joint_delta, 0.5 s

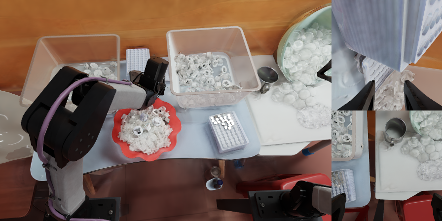R joints -12 74 92 -80 -5 -12, 274 -353 314, 47 0 -88, 2 -100 1, 90. L joints -32 120 64 17 -16 -109, 471 74 55, 78 -17 -60, 61 0 79, 30. Camera 23 78 652, 44 -4 -90, -4 -100 2

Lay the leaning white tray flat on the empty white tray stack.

R500500500500500500501 L498515501522498516499
